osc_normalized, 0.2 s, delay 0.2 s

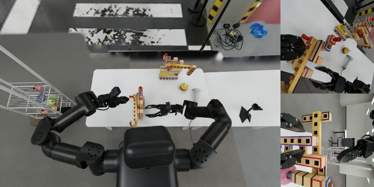R 327 -23 231, -1 97 -26, 100 1 0, 50. L 401 121 322, 29 -63 -72, -89 -46 4, 0. Camera 47 22 1337, 37 0 -93, -2 -100 -1

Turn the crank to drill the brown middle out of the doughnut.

[0.000, 0.000, 0.000, 0.000, 0.000, 0.000, 0.07, 0.096, -0.098, 0.100, 0.182, 0.095, 0.004, 1.00]
